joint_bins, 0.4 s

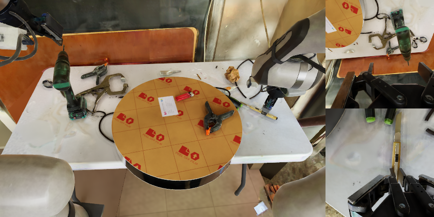R joints 0 17 -7 -136 3 153 111, 499 -373 25, 0 0 -100, 86 -52 0, 14. L joints 5 -62 6 -158 1 127 8, 354 361 396, 50 0 -87, -2 100 -1, 88. Camera -116 -4 694, 66 7 -75, 10 -100 -1

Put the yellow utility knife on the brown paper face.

143 108 132 132 123 105 151 0 128 128 128 128 128 128 128 255
